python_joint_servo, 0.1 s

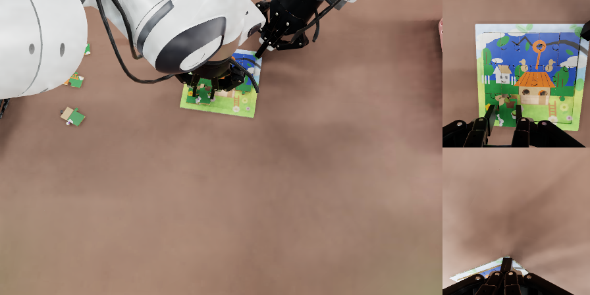R joints 12 47 19 -96 27 131 50, 501 -103 18, -35 44 -83, -69 -72 -10, 0. L joints -66 42 14 -96 -10 132 -41, 405 10 29, -2 9 -100, -12 -99 -8, 30. Camera -4 -24 866, 33 0 -94, 3 -100 1
right.servo_j([0.218, 0.816, 0.331, -1.671, 0.478, 2.284, 0.874])
right.gripper.move(0.000)
left.servo_j([-1.156, 0.733, 0.249, -1.674, -0.175, 2.296, -0.720])
left.gripper.move(0.030)

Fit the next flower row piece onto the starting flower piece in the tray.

left.servo_j([-1.155, 0.742, 0.248, -1.669, -0.176, 2.302, -0.720])
left.gripper.move(0.020)
